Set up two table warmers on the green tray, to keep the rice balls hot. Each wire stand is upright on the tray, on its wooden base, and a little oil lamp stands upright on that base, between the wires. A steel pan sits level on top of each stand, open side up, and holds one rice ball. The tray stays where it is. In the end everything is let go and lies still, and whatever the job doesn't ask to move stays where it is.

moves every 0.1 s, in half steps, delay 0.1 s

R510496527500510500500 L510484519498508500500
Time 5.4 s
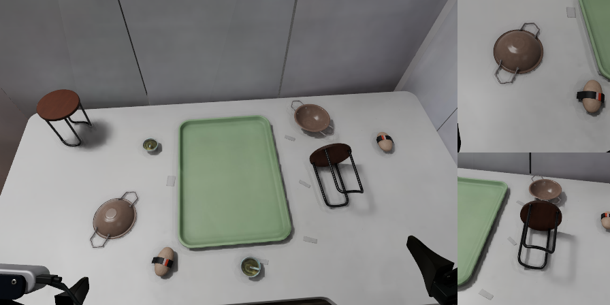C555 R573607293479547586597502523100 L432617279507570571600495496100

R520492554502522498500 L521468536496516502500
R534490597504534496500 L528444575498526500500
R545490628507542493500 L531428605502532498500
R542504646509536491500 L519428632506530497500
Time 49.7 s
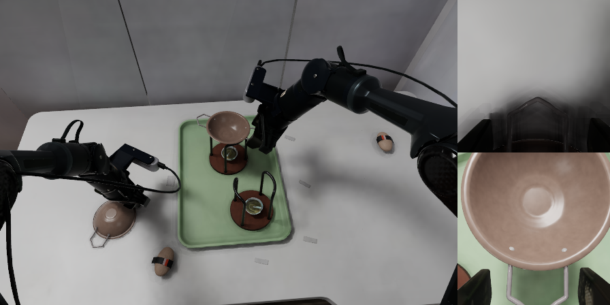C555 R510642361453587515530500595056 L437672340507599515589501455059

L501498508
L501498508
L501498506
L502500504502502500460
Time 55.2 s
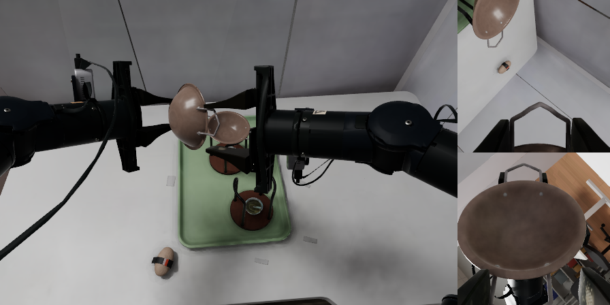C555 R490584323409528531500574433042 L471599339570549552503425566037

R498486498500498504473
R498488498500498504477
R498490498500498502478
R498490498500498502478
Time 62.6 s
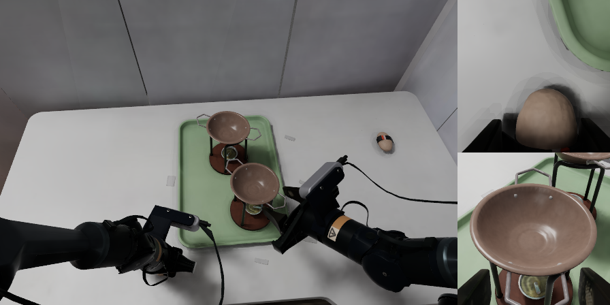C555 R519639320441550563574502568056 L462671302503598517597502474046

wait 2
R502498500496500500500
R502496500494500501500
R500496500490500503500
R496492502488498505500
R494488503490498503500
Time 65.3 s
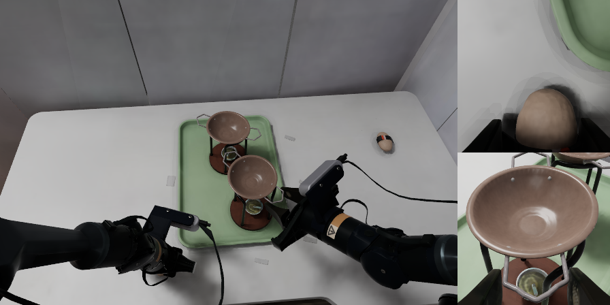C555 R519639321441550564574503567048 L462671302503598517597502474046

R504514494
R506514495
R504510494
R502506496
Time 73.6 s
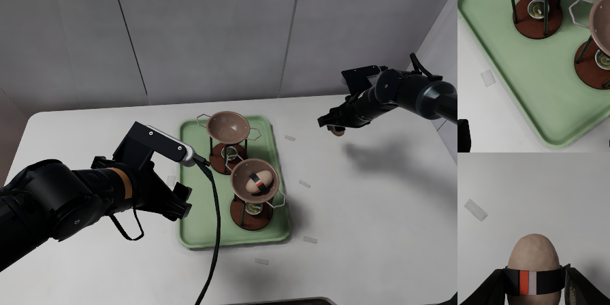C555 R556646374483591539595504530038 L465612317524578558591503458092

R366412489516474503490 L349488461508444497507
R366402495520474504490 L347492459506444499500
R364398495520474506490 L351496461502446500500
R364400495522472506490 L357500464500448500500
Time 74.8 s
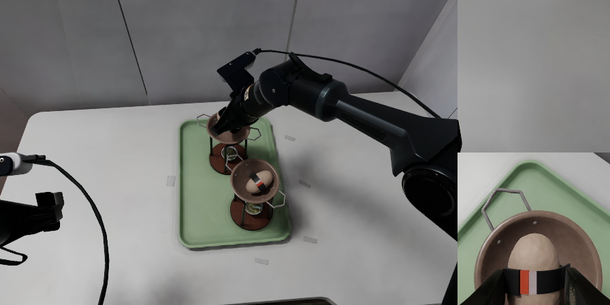C555 R496634365462585538574503568038 L418608306488573568599501516099

R503466514510502505490 L502502496
R505464514510502505490 L502502496
R505464512510502505490 L502502496
R505464512510502505490 L502500498
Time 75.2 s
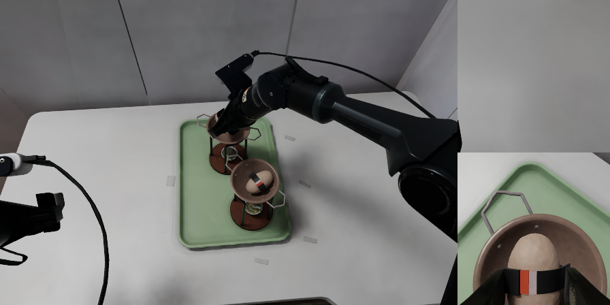C555 R495634366462584539574502568038 L418608305489573567599500516099

R505468512508502503490
R505472508506500502490
R503480506
R502484504
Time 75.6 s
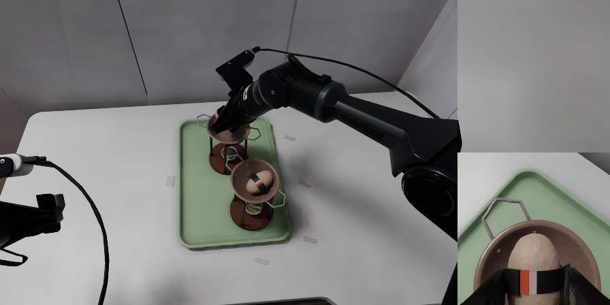C555 R495631366461583541574502568038 L418609305489573567599500516099

R500490504
R500496502
hold
hold
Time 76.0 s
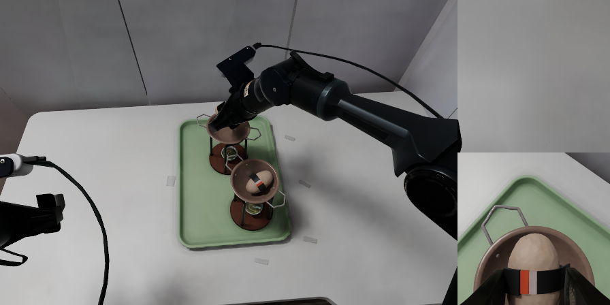C555 R495630367461582542574501568038 L418609305489573567599500516099

hold
R504524502
R507548507500502500490
R507564507
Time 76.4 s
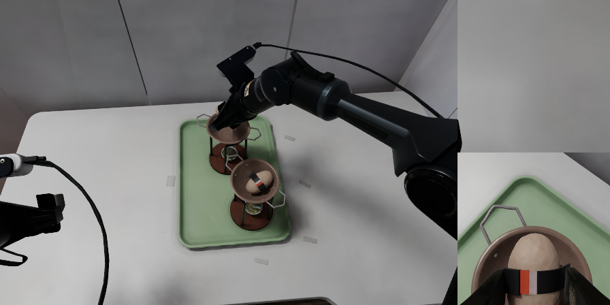C555 R496631368460581542573500568038 L418608305489573567599500516099

R504574504
R500568500
R498556498
R498538496
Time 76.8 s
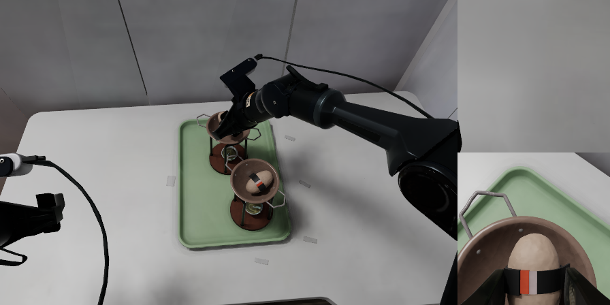C555 R497639369461581543574500568038 L418608305489573567599500516099

R498526496
R500522496496500500514
R500522496496500500509
R500522496496500500505
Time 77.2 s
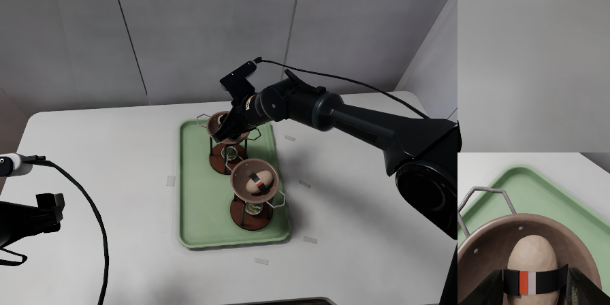C555 R497640369460581543574500568047 L418608305489573567599500516099

R500522496
R500520496
R500514496
R500506498
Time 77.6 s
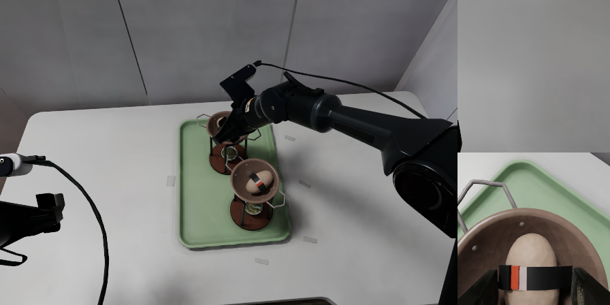C555 R497642368461582542574501568047 L418608305489573567599500516099

hold
hold
R513434487508502505500
R526368476515502509500
R560358453515510511500
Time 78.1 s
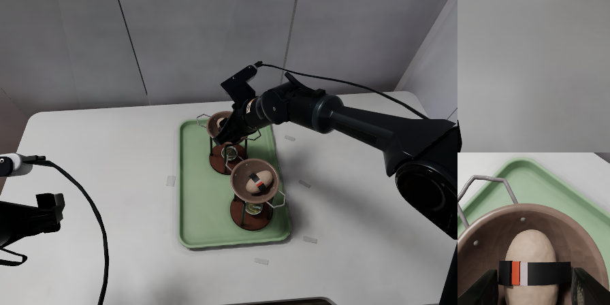C555 R498636366459580543574501567047 L418608305489573567599500516099

R586376437511516509500
R615432421506526504517
R629470417502532502517
R636480415502536504522
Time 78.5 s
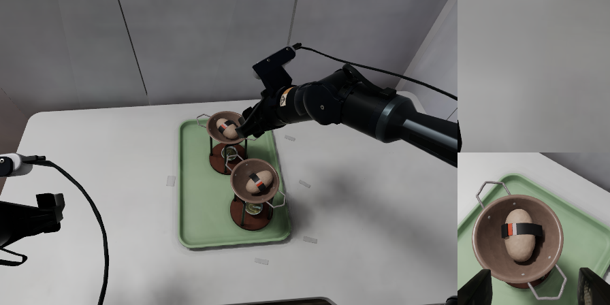C555 R514621354462576552581501558062 L418608305489573567599500516099

R635476419503538506515
R635470421505540506521
R635470421507540507515
R637476419506540504515
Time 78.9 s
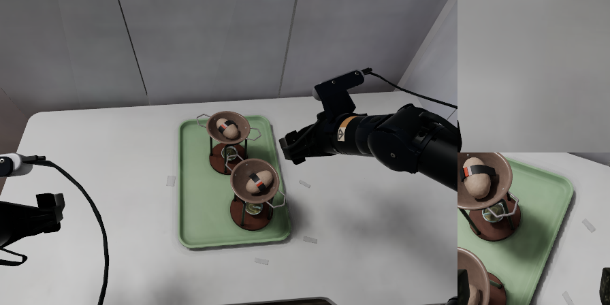C555 R537617341471574561592504539090 L418608305489573567599500516099

R639480417504540502509
R637488417500540498505
R637496417496538496500
R625504424492536495500
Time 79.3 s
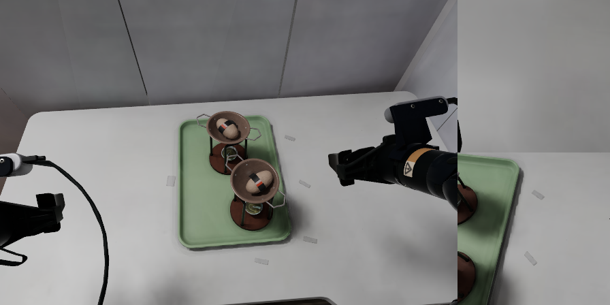C555 R557614329483572567598505520099 L418608305489573567599500516099

R610508431488530495500
R579508446488522497500
R556508461490514497500
R528504476494506498500
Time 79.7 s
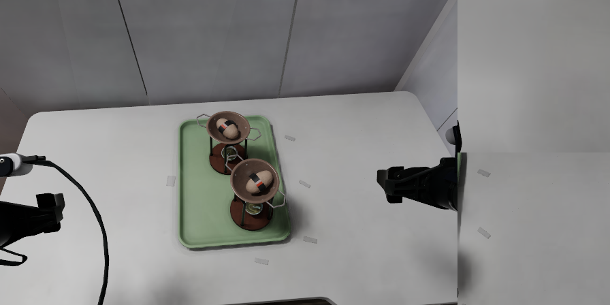C555 R576615319497576565600504501099 L418608305489573567599500516099

R511502487
R501500492
R501500494
R501500494
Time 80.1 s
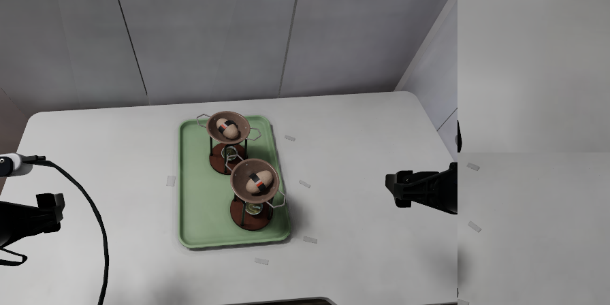C555 R577615318498577564600503500099 L418608305489573567599500516099

R501498494
R501498494
hold
hold
hold
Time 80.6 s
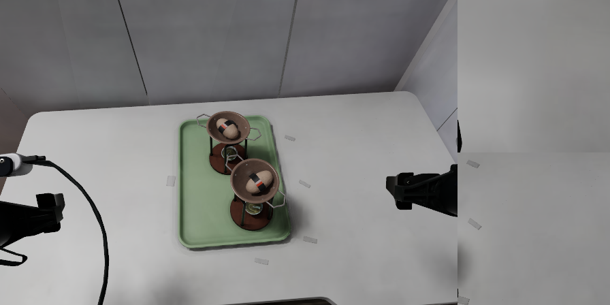C555 R577615317498577563600503500099 L418608305489573567599500516099

hold
hold
hold
hold
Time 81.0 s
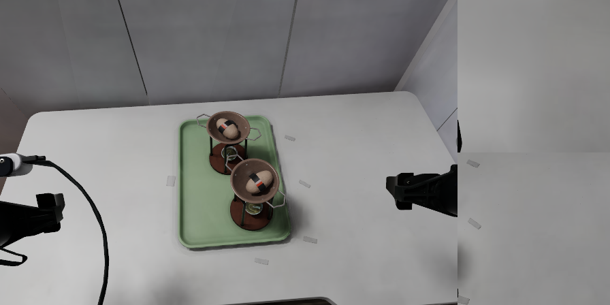C555 R577615317498577563600503500099 L418608305489573567599500516099

hold
hold
hold
hold
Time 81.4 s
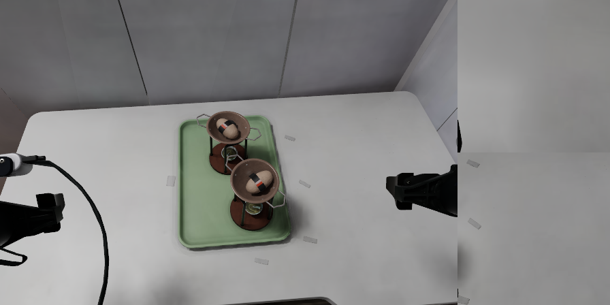C555 R577615317498577563600503500099 L418608305489573567599500516099

hold
hold
hold
hold
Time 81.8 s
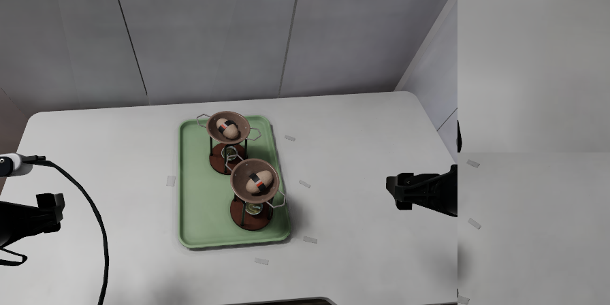C555 R577615317498577563600503500099 L418608305489573567599500516099

done
